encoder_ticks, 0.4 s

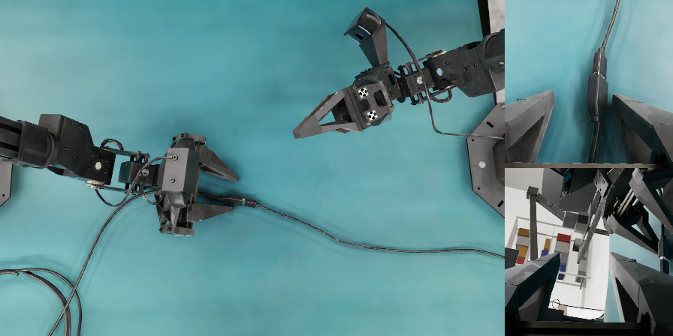R joints -32 12 60 -55 -77 91, 31 -91 132, -38 93 -4, 23 5 -97, 36. L joints -4 19 48 5 -34 -3, -41 25 13, -11 -83 -55, -99 12 1, 39. Camera -152 -5 779, 20 -1 -98, -2 -100 1
1685,2185,2732,1424,1167,3079,36,2002,2266,2593,2110,1666,2012,39

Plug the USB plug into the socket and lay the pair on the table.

1685,2185,2732,1424,1167,3079,36,2013,2021,2603,2203,1891,1914,40
